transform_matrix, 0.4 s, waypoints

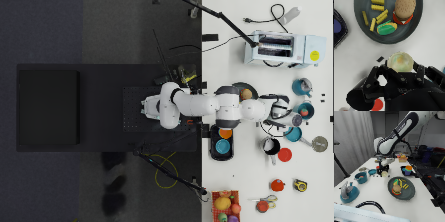R 658 -54 79, -10 10 -99, 65 76 1, 82. Camera -50 -53 1992, 2 1 -100, 100 -1 2
matrix: -0.750 0.653 -0.104 0.658 0.645 0.757 0.101 -0.054 0.145 0.008 -0.989 0.079; gripper: 0.082

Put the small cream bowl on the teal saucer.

matrix: -0.670 0.735 -0.102 0.640 0.728 0.678 0.102 -0.069 0.144 -0.005 -0.990 0.129; gripper: 0.041
